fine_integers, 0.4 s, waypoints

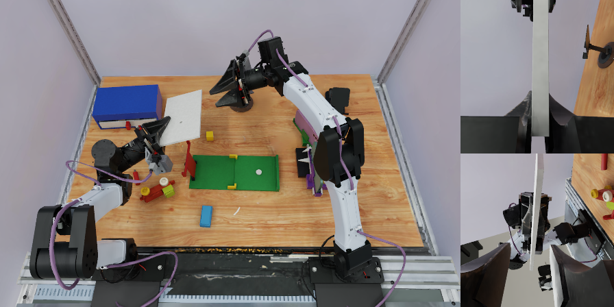R 404 58 284, -7 96 -25, -13 -26 -96, 41. L 339 188 253, 56 -82 12, -19 -26 -95, 6. Camera -196 -4 958, 52 2 -85, 1 -100 -2
40356,5833,28433,-18294,713,1621,4097,33854,18834,25335,-8600,17567,-21720,597

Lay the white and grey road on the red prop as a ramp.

40384,5724,28729,-18329,730,1584,4188,33432,18719,25659,-7897,17384,-21800,0
